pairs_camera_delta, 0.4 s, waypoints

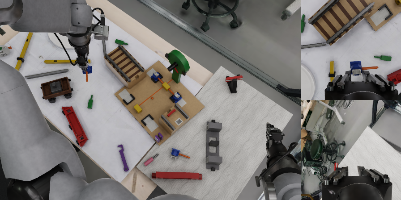R 376 89 866, 18 -43 88, 15 90 41, 22. L -246 -125 1025, -12 38 92, 3 92 -38, 26. Camera 1016, 0 -37 -93

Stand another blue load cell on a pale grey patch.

R: position x=+0 y=+0 z=+0 grip=-1 | L: position x=+108 y=+57 z=-5 rotation rx=+0.3 ry=-9.6 rz=-24.3 grip=-26
